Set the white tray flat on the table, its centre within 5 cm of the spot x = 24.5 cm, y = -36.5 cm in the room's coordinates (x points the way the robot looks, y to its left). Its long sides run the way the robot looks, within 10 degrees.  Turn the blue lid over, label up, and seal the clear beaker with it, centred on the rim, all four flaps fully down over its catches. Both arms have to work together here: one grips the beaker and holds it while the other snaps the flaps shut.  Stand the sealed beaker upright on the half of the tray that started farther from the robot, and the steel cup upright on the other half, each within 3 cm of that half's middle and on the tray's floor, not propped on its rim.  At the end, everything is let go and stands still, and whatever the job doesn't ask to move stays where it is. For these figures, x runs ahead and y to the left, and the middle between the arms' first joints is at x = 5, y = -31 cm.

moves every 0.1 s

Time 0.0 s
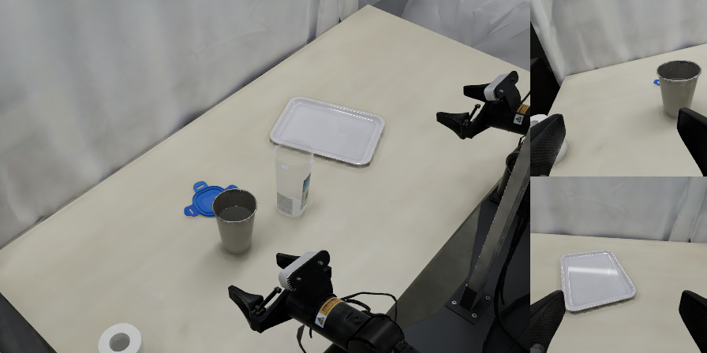C546 R598698488429527565567499574100 L498693380428528564569516571099

L498493502498500499500
L497486504496501498500
L491470512491502497500
L485458518487503496500
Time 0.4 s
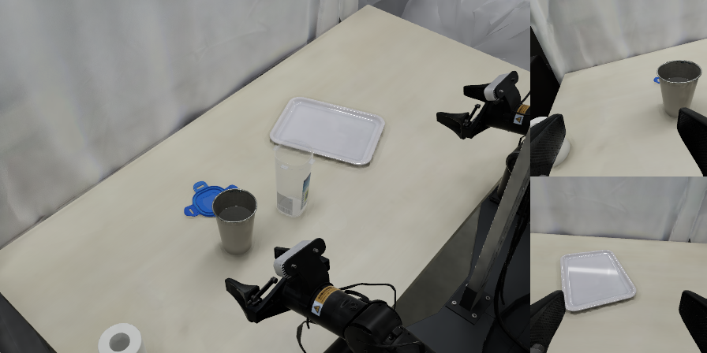C546 R598698488429527565567499574100 L496688382430534562570518569099

L480454529484506495500
L476456537483508494500
L478468540484510493500
L482478541486511494500
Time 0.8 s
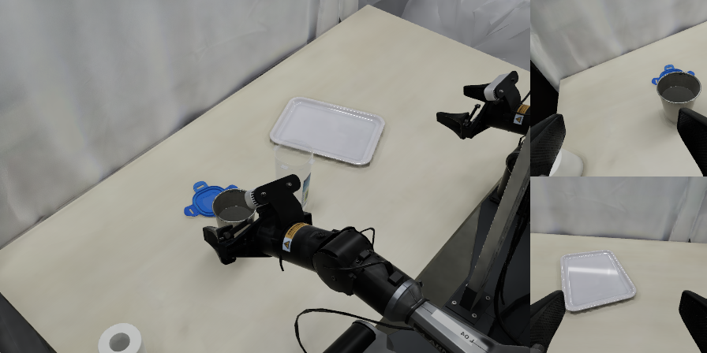C546 R598698488429527565567499574100 L489674394437550560577526558099

L486486538488510493500
L488492539489510493500
L490495542489511494500
L492498542490511495500
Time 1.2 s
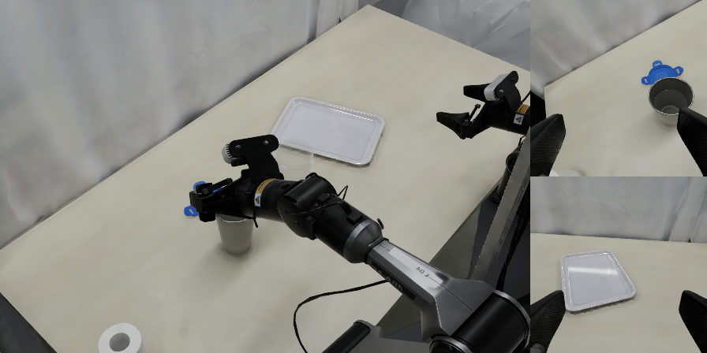C546 R598698488429527565567499574100 L484671407448562559584528545099

L494502543490511495500
L495505544490511494500
L496506544490511495500
L497510544490511495500
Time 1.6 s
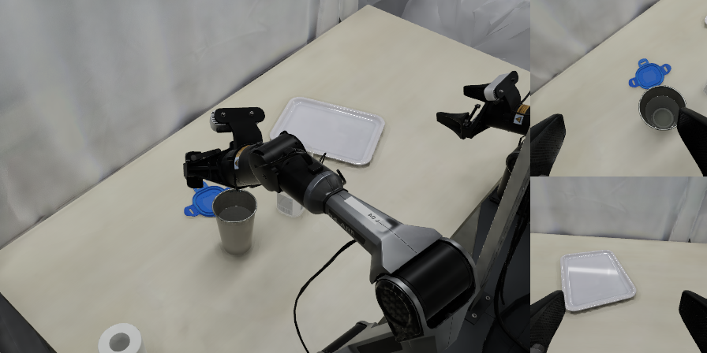C546 R598698488429527565567499574100 L481674422458572556591528531099

L498513544490511495500
L499515543490511494500
L501511530494508496500
L502514528494507496500
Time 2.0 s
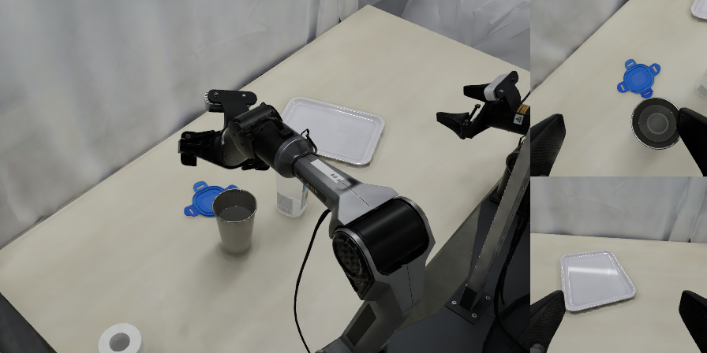C546 R598698488429527565567499574100 L480679434468579552595527519099

L501518532493508495500
L500521538491509495500
L501516527493507496500
L502519525493507496500
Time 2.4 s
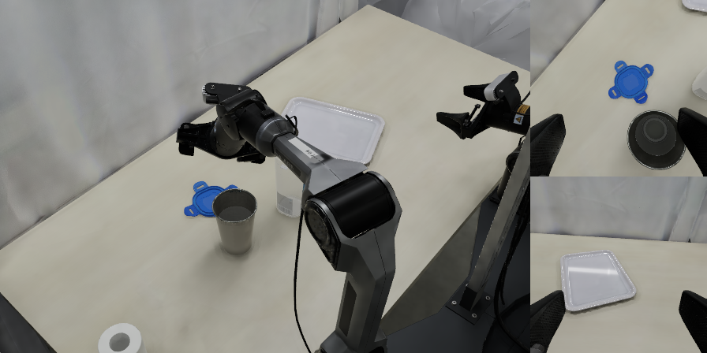C546 R598698488429527565567499574100 L479685443475585547597524509099

L500523527492507495500
L500528532491508494500
L502521522494506495500
L502524520494506495500
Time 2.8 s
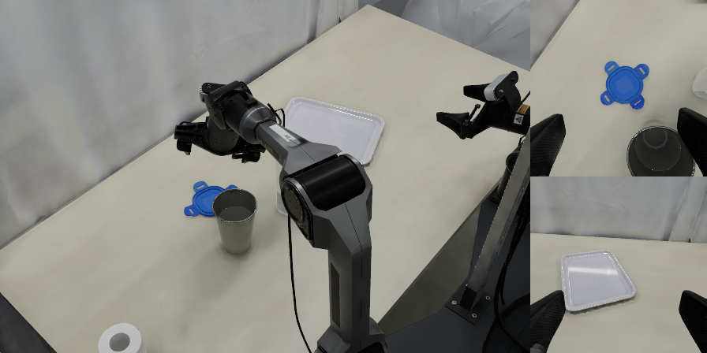C546 R598698488429527565567499574100 L478693451482590540598520500099

L500527521493506495500
L498533525491507495500
L501525517494505496500
L500527514494505495500
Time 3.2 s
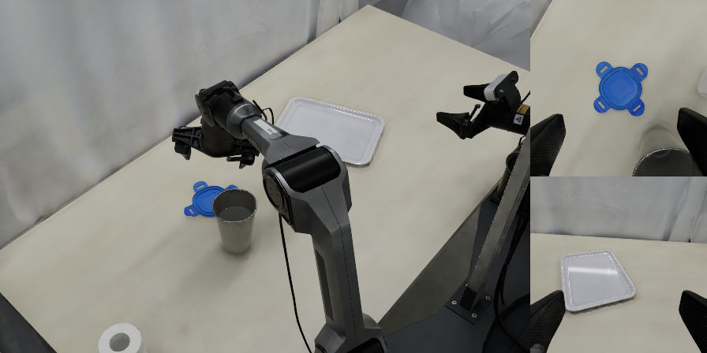C546 R598698488429527565567499574100 L477703457488594533599515493099

L498531514493505495500
L496537516492506494500
L498528510494504495500
L497529506494503494500
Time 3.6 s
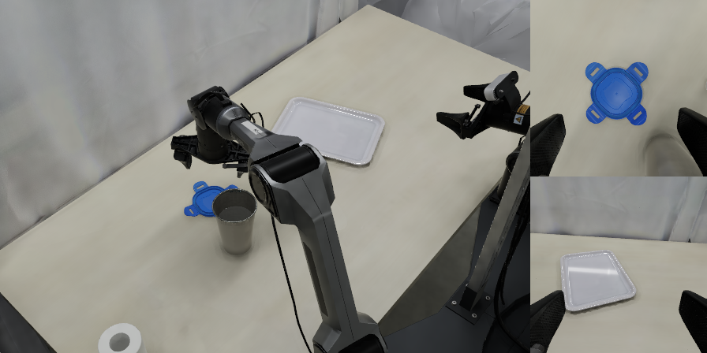C546 R598698488429527565567499574100 L476714461494596526599510487099

L495531506493503494500
L494535506493504494500
L496528503494503495500
L498524502496502496500
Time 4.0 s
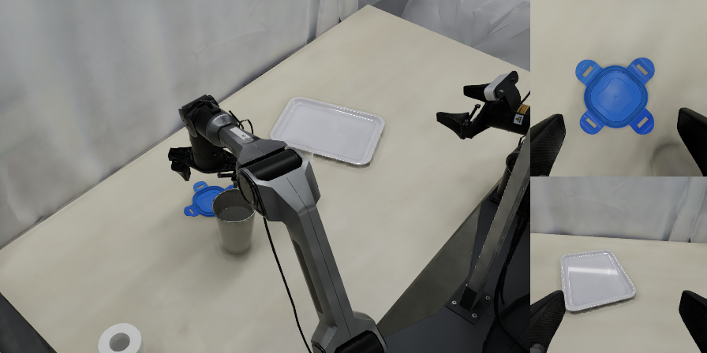C546 R598698488429527565567499574100 L474725463499598518598504483099

L499520503497501496500
L499518504498501497500
L500517503498501497500
L500514502499501497500
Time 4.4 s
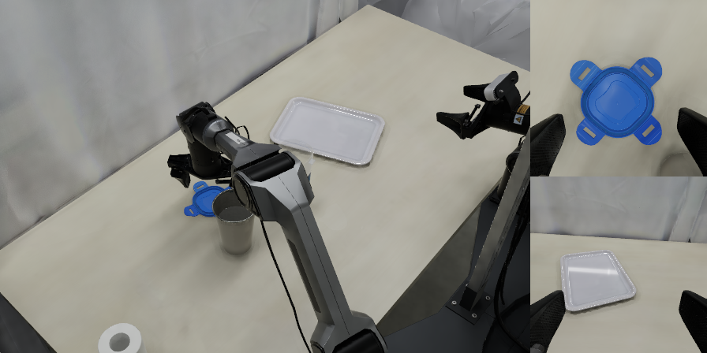C546 R598698488429527565567499574100 L473731464501599516598502482099

L501511501
L500509502499500498500
L501509502
L501509502499500498500
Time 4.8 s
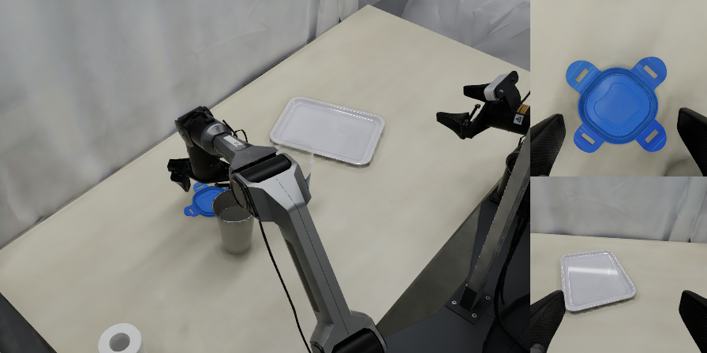C546 R598698488429527565567499574100 L473735464502599515598501481099

L501509501
L501506501
L501503501
hold
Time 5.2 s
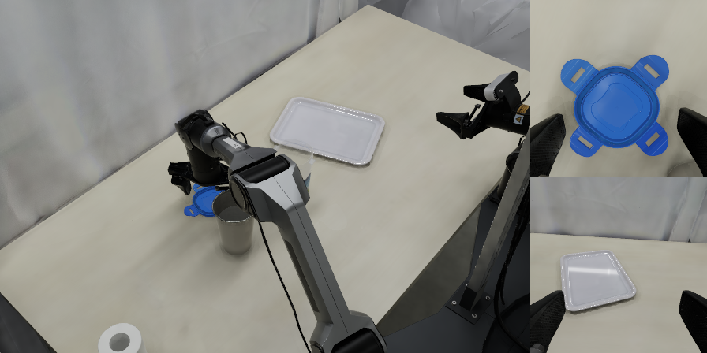C546 R598698488429527565567499574100 L473736464503599514598500481099

hold
hold
hold
hold
hold
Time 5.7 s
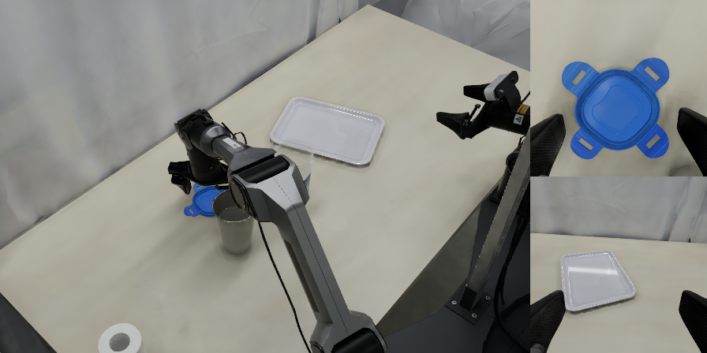C546 R598698488429527565567499574100 L473736464503599515598500481099

hold
hold
L499503501
L499507502500500499500
L499513503500499499500
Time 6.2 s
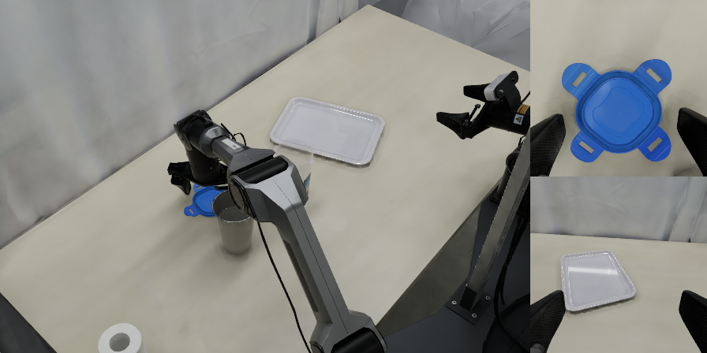C546 R598698488429527565567499574100 L472738465504599515598499481099

L499517503499499498500
L500517503
L500515503
L500510502
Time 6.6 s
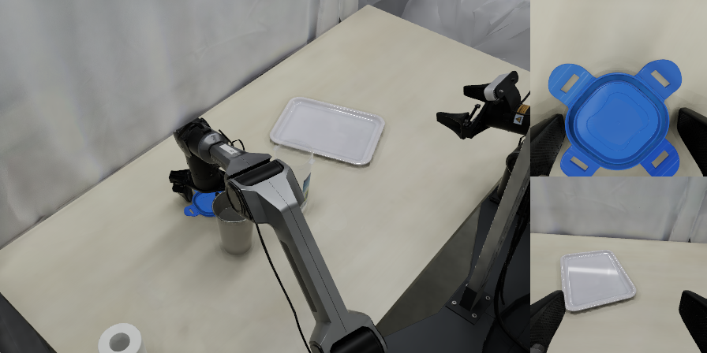C546 R598698488429527565567499574100 L473743465506599513598496482099

L499506503
L499504503
L500504503
L500504502
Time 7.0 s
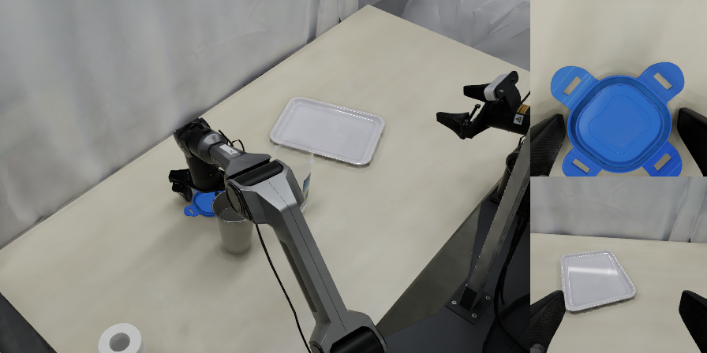C546 R598698488429527565567499574100 L472743465506599513598497482099

L500504501
L500504501501499501460
L501504501501499501460
L501504500500499500460
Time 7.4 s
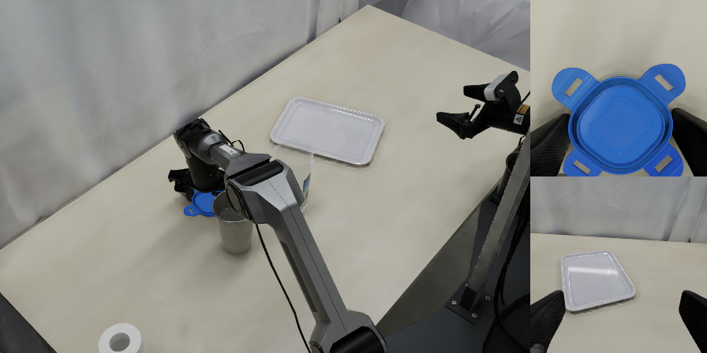C546 R598698488429527565567499574100 L472743466505599514598498482087

L501504499500499500460
L500503499500500500460
L500499499
L500495499500499500490
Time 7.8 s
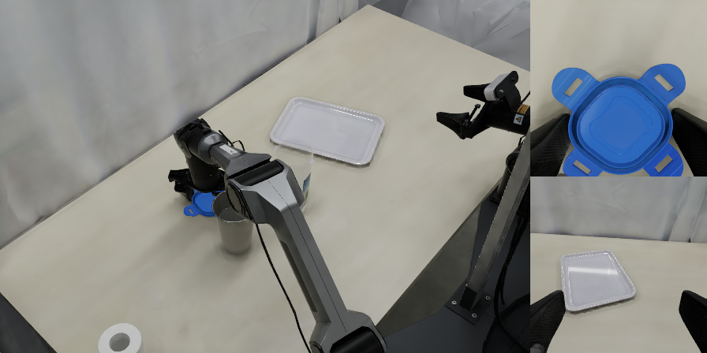C546 R598698488429527565567499574100 L472743466505599515598498482087

L497490499500495503490
L493485500501491506490
R498498497496500502500 L488481500504487510490
R497495495492499504500 L486477503507484514490
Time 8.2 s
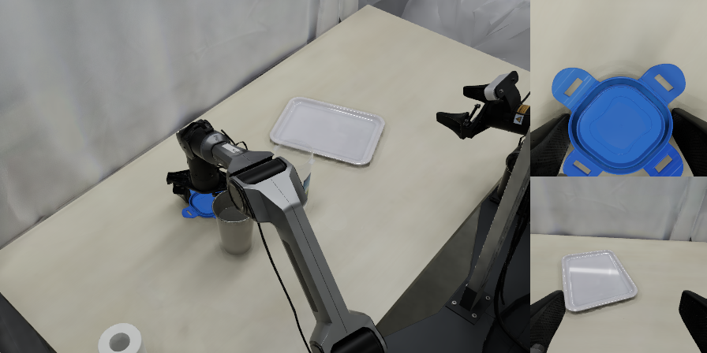C546 R598698487428527564567502574100 L470742464498599515600503493087

R494491491487499507500 L486470507511484516490
R492487488483498509500 L486465510513484516490
R489486485479497511500 L489458512516485515490
R487486484478497511500 L492453513519486514490
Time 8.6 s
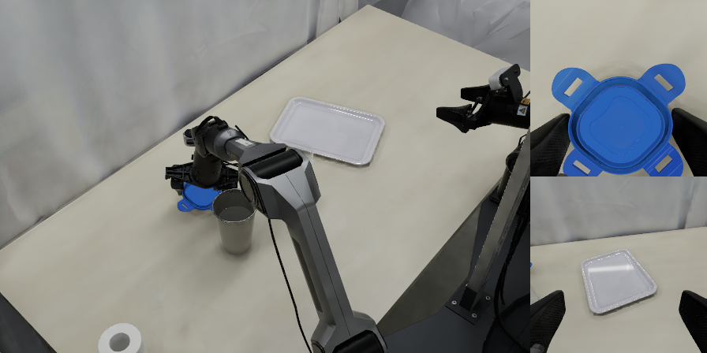C546 R595694483424531557564523573100 L466735466479594525597519513087

R486485482476496510500 L497448514522489512490
R485484481477495510500 L500444515523491511490
R485484481478495509500 L505442514524493509490
R485485481478495508500 L509442513524495507490
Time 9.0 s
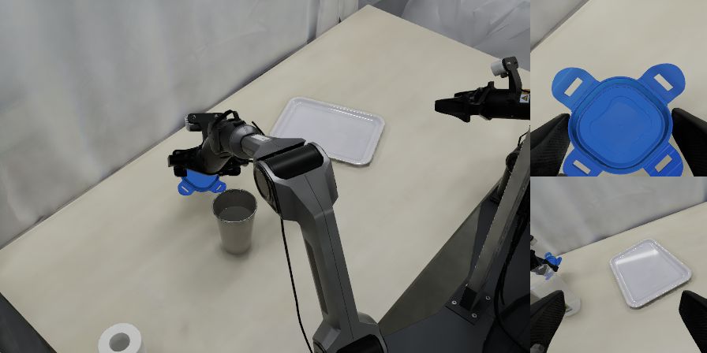C546 R590689477418534545557548567100 L466721468466584542593524528087

R488488485483496506500 L509452511519497505490
R489488486484496505500 L511453510518499504490
R488487486484496505500 L515451509519500503490
R488487486485496505500 L515453508518501502490
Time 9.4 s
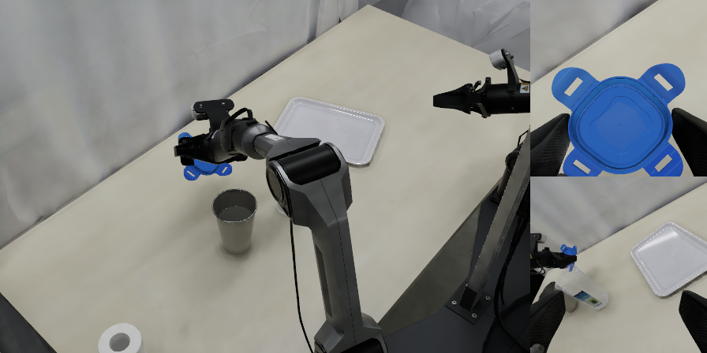C546 R587685472414536535550563559100 L470709470462574556591520535087

R487486486485495505500 L518450507519502502490
R487485485485494504500 L521448505520502501490
R487485486486494504500 L522450504519502500490
R487485485485494504500 L525450503519503499490
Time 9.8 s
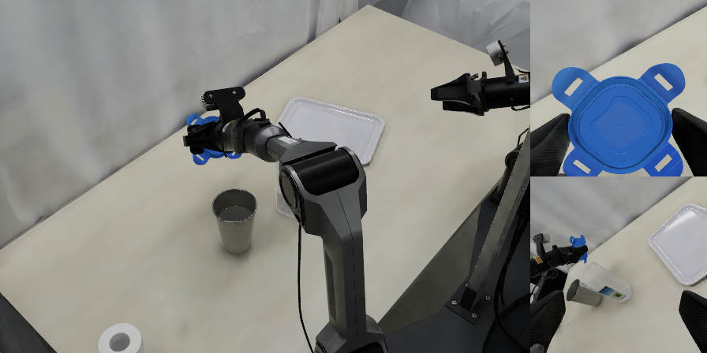C546 R583680468410536525544574550100 L476697470463563569592514536087

R486485484484494504500 L527450501519504498490
R486484483484493504500 L528451500519503499490
R491489488489495503500 L519462501514504498490
R491488488490495503500 L520462499513506498490
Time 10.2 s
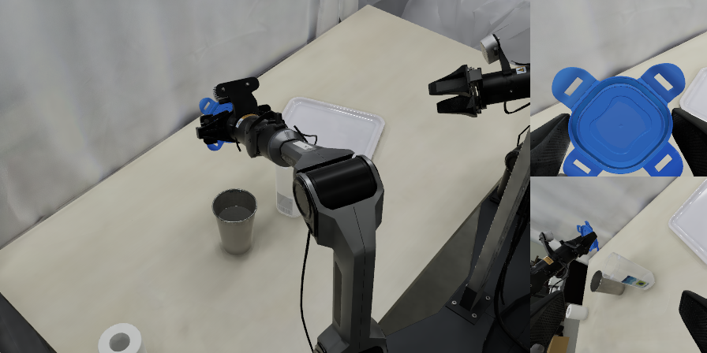C546 R580676464407535514537583541100 L483686469466552579593505536087

R489487487489494502500 L524460496514507496490
R487484484486493503500 L531455494516509496490
R490488487490494502500 L524463497512507497490
R491487487490495502500 L525464495512507498490
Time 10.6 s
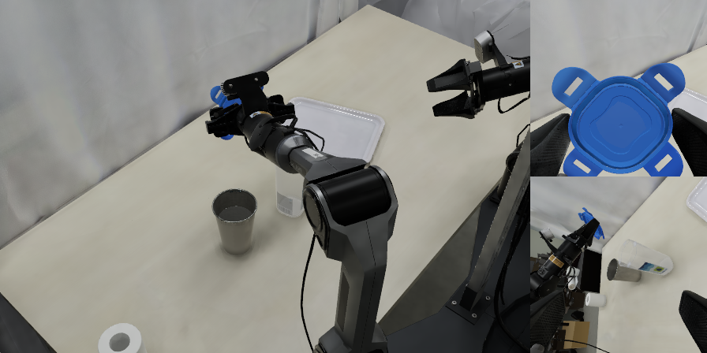C546 R577672459406533502532589532100 L490677466474543587595496531087

R490485487490495502500 L528464491512508497490
R488483486489494502500 L534460488514509496490
R491488491492496502500 L527466492512507497490
R491488491492495502500 L527467491511507497490
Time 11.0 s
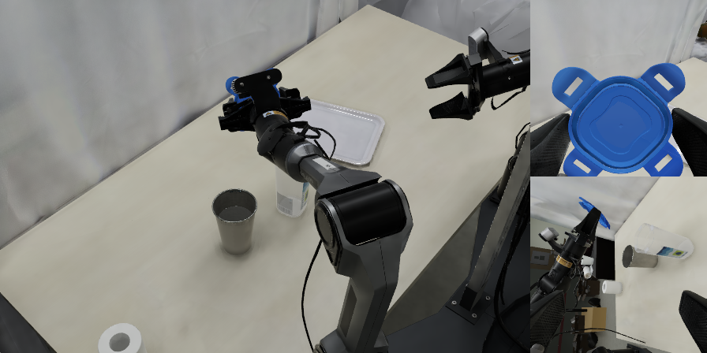C546 R574668454405531492529593524100 L498669463482534592597489523087

R491486489491493502500 L530467487512508497490
R489483484489491502500 L534464483513509495490
R492487485492492502500 L528469487511508497490
R493487484492491501500 L528470486510508496490
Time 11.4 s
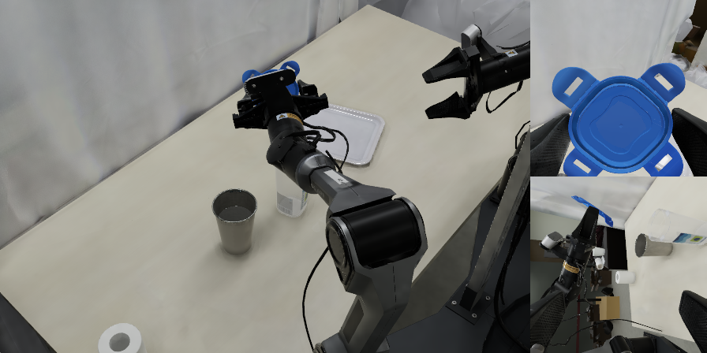C546 R571664450406528483525595516100 L506662458491524597597481514087

R492486483490491501500 L531470483510509496490
R491484480488489501500 L536468479511511496490
R493487484491491501500 L529473484509509497490
R494487484491491501500 L529475482508509497490
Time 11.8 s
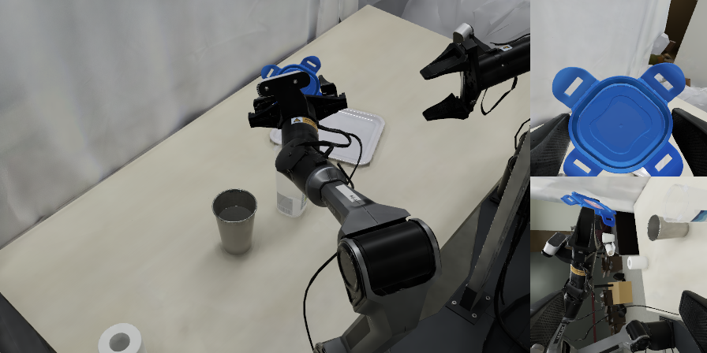C546 R569660446407524472524597507100 L514655452501516599597475503087

R494486482490490501500 L532475479508510496490
R493484479489489501500 L536474475509512496490
R494487483492491501500 L529477480508510497490
R494486484491491500500 L529479478507510497490
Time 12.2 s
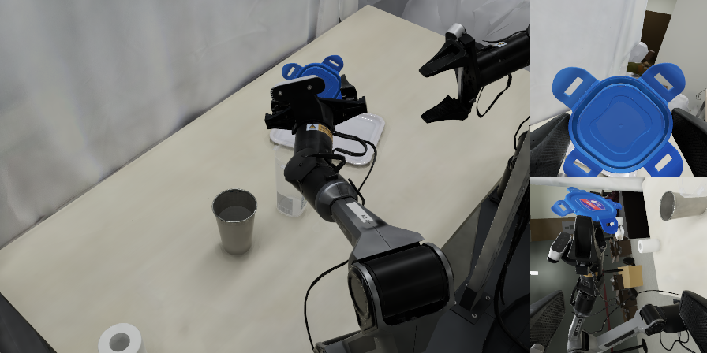C546 R567656441410520462522597499100 L523650446511509599595470492087

R494485483489490500500 L531480475507510496490
R493483480487489500500 L535480471508512496490
R496487483490491500500 L528482478506510497490
R495486485490491500500 L528484476506510497490
